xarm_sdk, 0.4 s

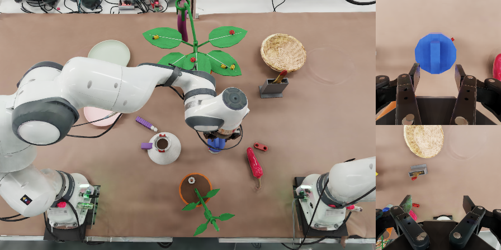R 534 -517 518, -7 -2 -100, -9 -100 3, 85. L 189 -102 147, 0 0 -100, 0 -100 0, 48. Camera -84 17 1053, 35 1 -94, 0 -100 -1
right.set_servo_cartesian([533.7, -517.2, 517.7, 178.3, 3.9, -5.2])
right.set_gripper_position(850)
left.set_servo_cartesian([188.8, -102.2, 147.4, -179.9, 0.1, 0.0])
left.set_gripper_position(481)

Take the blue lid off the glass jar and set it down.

left.set_servo_cartesian([191.5, -100.5, 126.2, -179.9, 0.0, 0.1])
left.set_gripper_position(477)
